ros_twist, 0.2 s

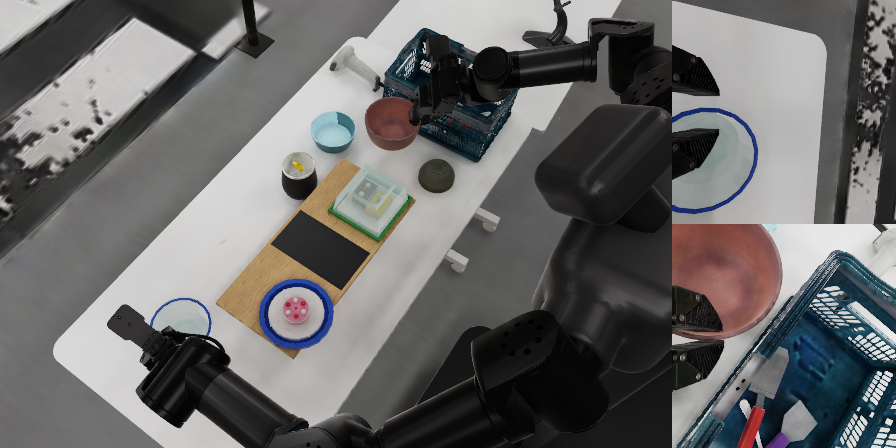R 483 -407 119, 29 -20 -93, -78 -62 -11, 8. L 628 393 122, 57 -12 -81, -3 -99 12, 31. Camera 91 552 1332, 28 -42 -86, -83 -55 0

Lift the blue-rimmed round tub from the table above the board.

right_twist: {linear: {x: 0.003, y: 0.001, z: -0.001}, angular: {x: 0.00, y: 0.00, z: 0.00}}
right_gripper: {position: 0.000}
left_twist: {linear: {x: 0.000, y: 0.002, z: 0.001}, angular: {x: 0.00, y: 0.00, z: 0.00}}
left_gripper: {position: 0.030}
